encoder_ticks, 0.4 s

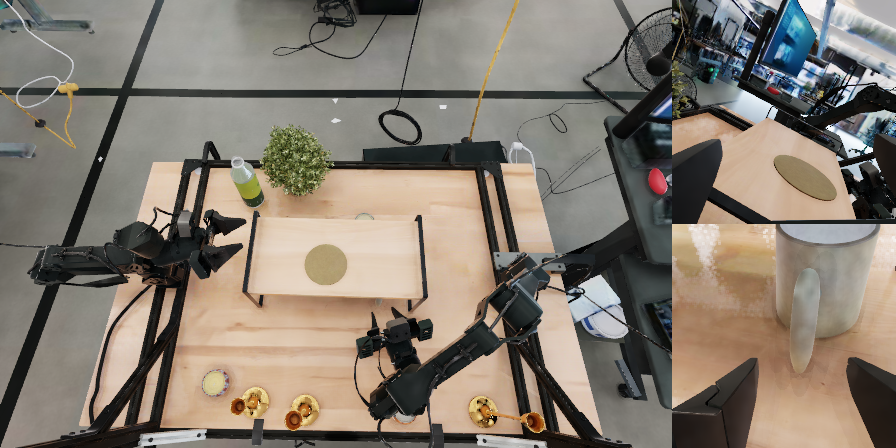R joints 39 135 93 -80 54 130, -101 -104 63, 84 26 -48, 27 -96 -4, 47. L joints 3 1 1 9 -10 -26, 38 226 233, 22 -96 15, -88 -13 47, 80. Camera -253 8 928, 42 1 -91, 1 -100 0
2496,3583,3111,1138,2664,3532,47,2087,2059,2057,2150,1934,1753,80

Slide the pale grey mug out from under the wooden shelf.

2471,3608,3106,1133,2692,3562,42,2087,2059,2057,2150,1934,1753,80
